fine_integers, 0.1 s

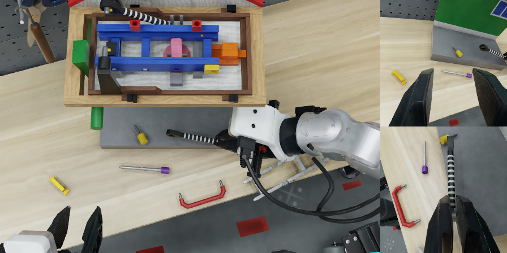R 275 -29 65, 28 74 -62, 92 -39 -5, 6. L 211 179 131, 84 -37 -40, -27 -92 29, 38. Camera 116 59 791, 26 -6 -96, -24 -97 0
27529,-2874,6536,-20477,-13175,-9484,618,21121,17908,13068,23408,-1101,14277,3824

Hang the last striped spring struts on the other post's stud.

27701,-2794,6730,-20418,-13035,-9588,0,21124,17545,13051,23316,-1054,14187,3714
